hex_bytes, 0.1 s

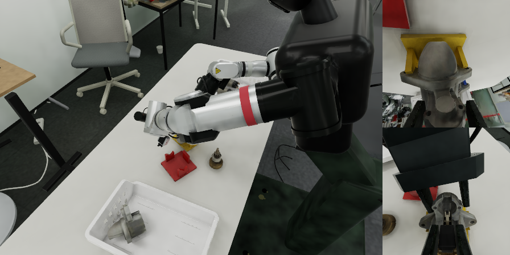R -8 766 780, -51 73 -45, -66 0 75, 20. L -46 785 745, 34 75 57, -75 -16 65, 52. Camera 913, 0 73 68, 100 0 0

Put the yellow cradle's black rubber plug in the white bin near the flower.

8017FF7B6800800800E7E800800800800800800E21
